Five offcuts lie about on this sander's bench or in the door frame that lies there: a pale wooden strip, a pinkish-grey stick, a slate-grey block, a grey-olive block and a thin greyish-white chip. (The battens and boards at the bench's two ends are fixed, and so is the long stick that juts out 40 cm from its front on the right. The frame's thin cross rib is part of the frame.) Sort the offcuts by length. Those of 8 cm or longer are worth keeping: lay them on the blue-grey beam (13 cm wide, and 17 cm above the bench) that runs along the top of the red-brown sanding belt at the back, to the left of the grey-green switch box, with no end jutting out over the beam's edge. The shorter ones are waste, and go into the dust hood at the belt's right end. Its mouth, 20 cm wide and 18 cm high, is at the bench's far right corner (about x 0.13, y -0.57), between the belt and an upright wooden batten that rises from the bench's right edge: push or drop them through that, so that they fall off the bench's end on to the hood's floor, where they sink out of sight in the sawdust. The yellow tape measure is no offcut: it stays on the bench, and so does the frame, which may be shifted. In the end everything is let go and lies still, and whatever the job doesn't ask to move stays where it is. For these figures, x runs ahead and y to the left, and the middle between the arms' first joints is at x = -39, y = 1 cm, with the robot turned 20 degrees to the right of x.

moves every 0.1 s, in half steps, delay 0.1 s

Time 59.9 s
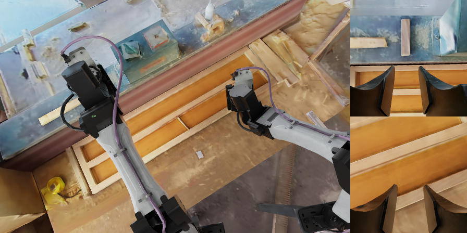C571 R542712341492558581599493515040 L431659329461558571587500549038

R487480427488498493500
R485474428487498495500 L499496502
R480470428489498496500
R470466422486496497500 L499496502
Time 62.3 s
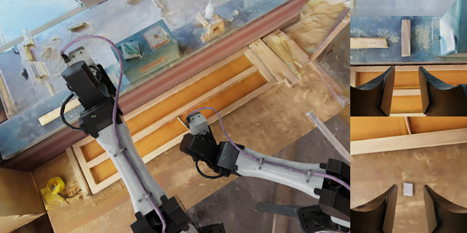C571 R505715294473579554591503541040 L431659329460558571587500549038

R518518470492498488500
R519516473492500488500
R521516478494500487500
R522512481494500487500
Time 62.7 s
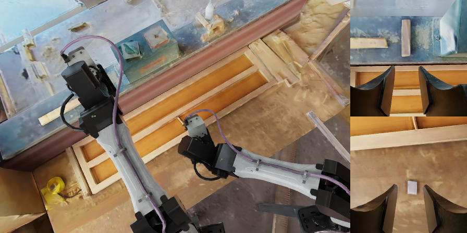C571 R503716292472580553591503542040 L431659329460558571587500549038

R524510481496500488500
R525506484496500488500
R525506484496502488500
R525506484496502488500
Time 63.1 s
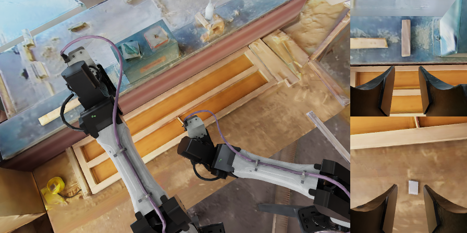C571 R504717291473581552591503542040 L431659329460558571587500549038

R523506485498502489500
R518502492499500491500
R513500499500502494500
R509498504
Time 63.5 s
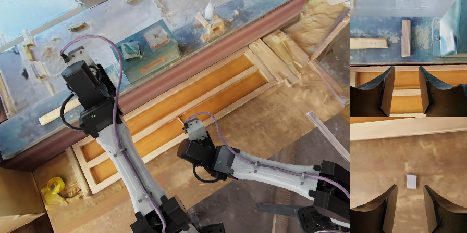C571 R506718289476583550591500543040 L431659329460558571587500549038

R507496505
R502494505
R500494506
R500494506
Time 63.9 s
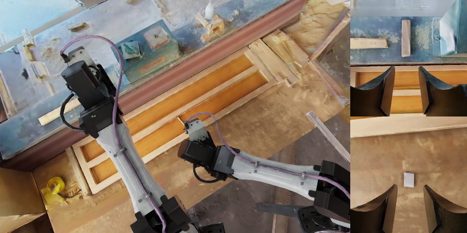C571 R507718289478583550591499542040 L431659329460558571587500549038

R499494504
R499496504
R499496502
R499496502
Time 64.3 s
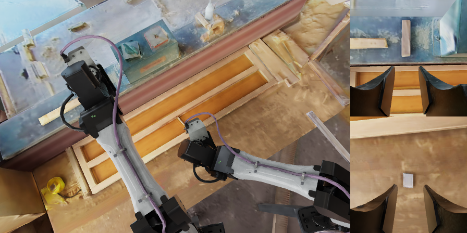C571 R507718289478583551591499542040 L431659329460558571587500549038

R497496501
R497496501
R498496499
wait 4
R496510499
R497522497
R495532496
R497532497
R500540496
R505548493
R505552493
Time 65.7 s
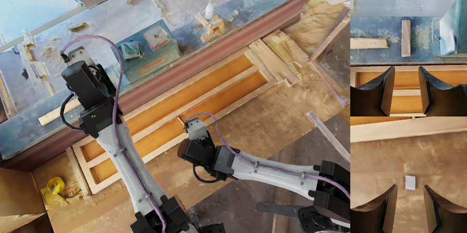C571 R505718290476582552591500541040 L431659329460558571587500549038

R505554491
R505556493
R505560491
R507558492498500495500
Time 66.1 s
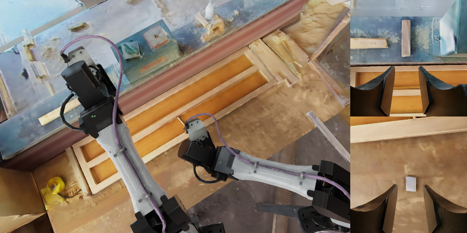C571 R505719290475582552591501541040 L431659329460558571587500549038

R507554492498500495500
R507548492498500495500
R507546492498500495500
R509546493497500492500
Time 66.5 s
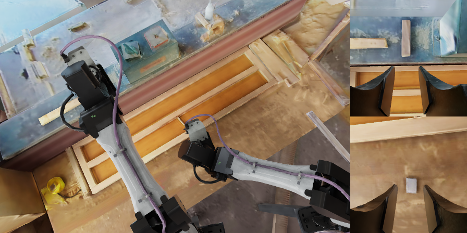C571 R505720290475581552591502541040 L431659329460558571587500549038

R510546491497500492500
R510540491497500492500
R507524494
R499506497
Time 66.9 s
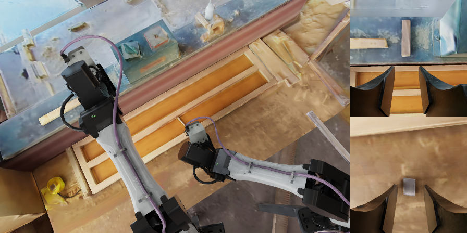C571 R506726289478583551591499541040 L431659329460558571587500549038

hold
hold
hold
R500502500500500500460
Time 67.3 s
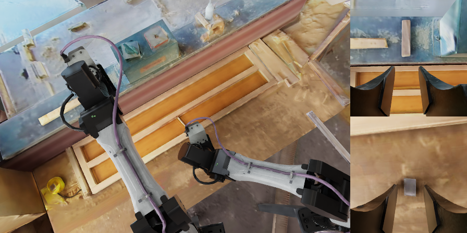C571 R506726289478583551591499541040 L431659329460558571587500549038

R500504500500500500460
R502504501500500500479
R502504501500500500484
R502504501500500500484
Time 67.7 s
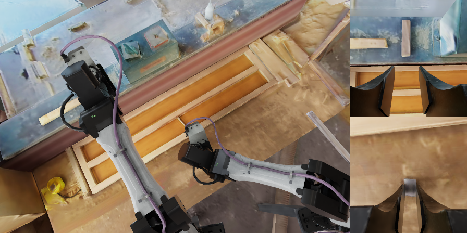C571 R506726289477583551591500541017 L431659329460558571587500549038

R503504499501500498484
R503496499
R504488500
R503466499
R503444499
R504418500
R500392500
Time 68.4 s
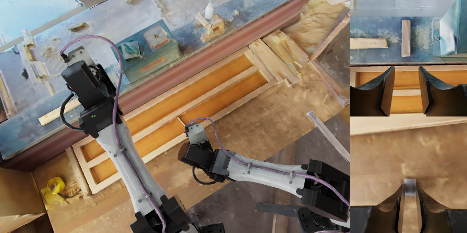C571 R506726289479583551591498541017 L431659329460558571587500549038

R499400502
R502416501
R507432498
R504438500
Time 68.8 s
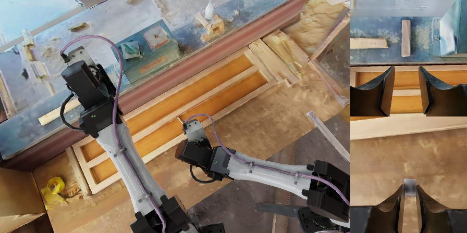C571 R506721289480584551591497541017 L431659329460558571587500549038

R500438500502500507490
R497436501503500508490
R495440502503500508490
R494456504502500507490
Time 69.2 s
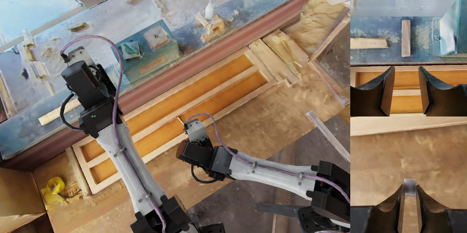C571 R507717289480584551591497541017 L431659329460558571587500549038

R499482502
R504506500
R505514498
R503512499
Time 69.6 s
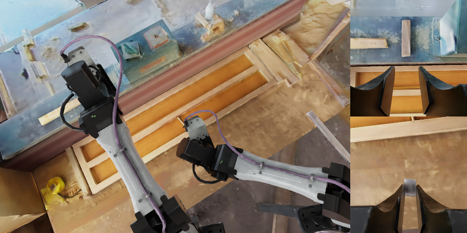C571 R506711289477583552591500541017 L431659329460558571587500549038

R502512501
R500512500
R500512500
R501512498
R501510498
R499510497
R501510498
R519510524504502500490
R535508548509506499490
R540506552511506500490
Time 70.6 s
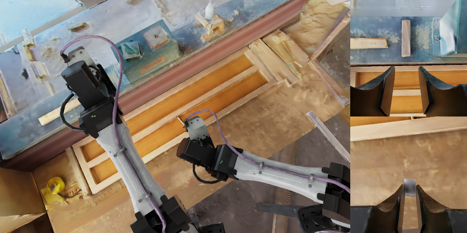C571 R507713289479583551592499540017 L431659329460558571587500549038

R541486571518508504490
R539470579522508508490
R542458586526506510490
R528452573525504512490
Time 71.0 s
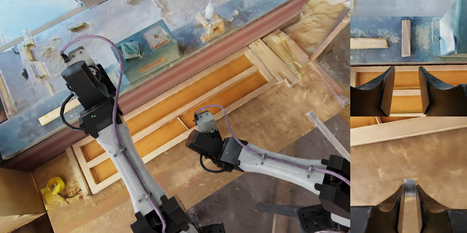C571 R517718298485582555594495534017 L431659329460558571587500549038

R529452575526504510490
R530456578528504511490
R542458586529506509490
R536458575525506507490
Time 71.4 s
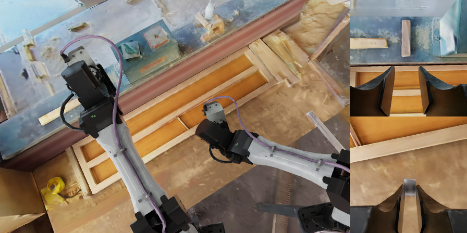C571 R524717308486578561595494530017 L431659329460558571587500549038

R533454577527506508490
R532454579529506509490
R541456584531508509490
R536454575527506508490
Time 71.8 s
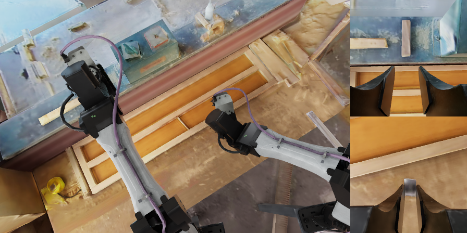C571 R530717316488574566596492526017 L431659329460558571587500549038

R536452575529506509490
R534448579529506507490
R544450587531508508490
R534450575529506507490
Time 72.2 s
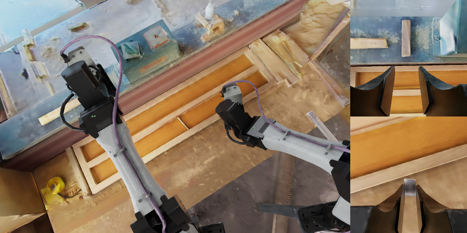C571 R538716328491569572598492520017 L431659329460558571587500549038

R536454574529506507490
R537454576529506507490
R545454585530508505490
R538456574528508506490
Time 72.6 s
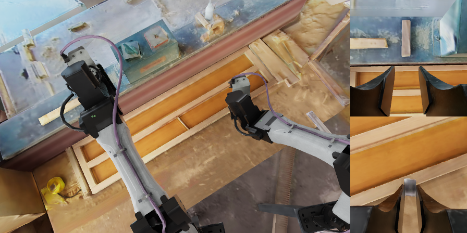C571 R545715338494563578599492515017 L431659329460558571587500549038

R539462572526508504490
R538470574527506502490
R548476582527508502490
R542484569523508500490
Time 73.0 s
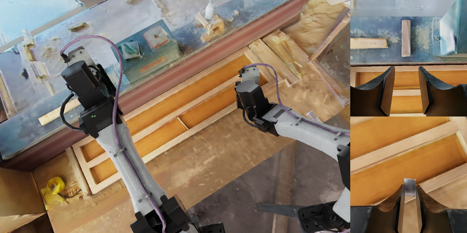C571 R551710348496555584599493509017 L431659329460558571587500549038

R542494569522508500490
R541492573522506500490
R546490582525508501490
R539484572523506500490
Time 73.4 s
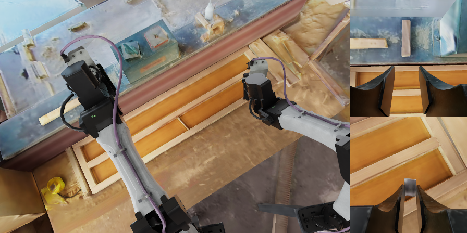C571 R560712356502550586600492503017 L431659329460558571587500549038

R533474577526506504490
R530464584528504504490
R536462597531506503490
R530462584528504504490
